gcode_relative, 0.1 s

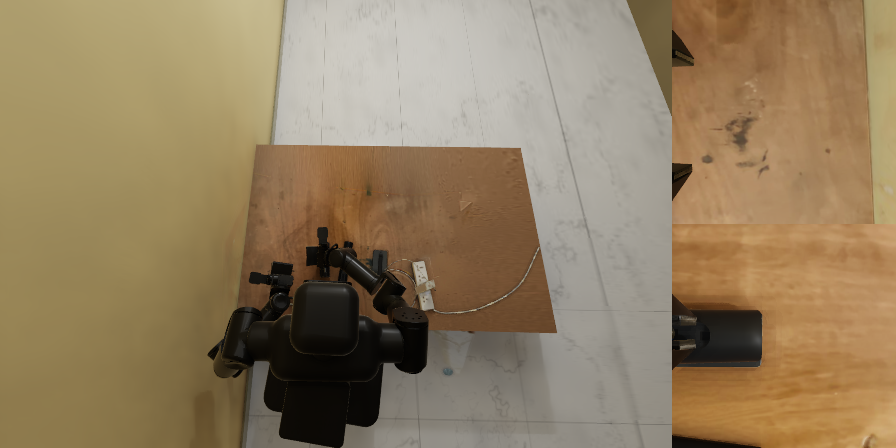R 370 44 52, 26 2 -97, 6 -100 -1, 9. L 211 259 95, 2 29 -96, 100 -9 0, 69. Camera 66 -30 1509, 30 1 -95, 2 -100 -1

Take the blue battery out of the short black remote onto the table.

T1 G91 G1 X-0.5 Y-0.6 Z5.3 A-0.3 B-0.1 C0.0 S0.0
T2 G91 G1 X0.0 Y0.0 Z0.0 A0.0 B0.0 C0.0 S69.8
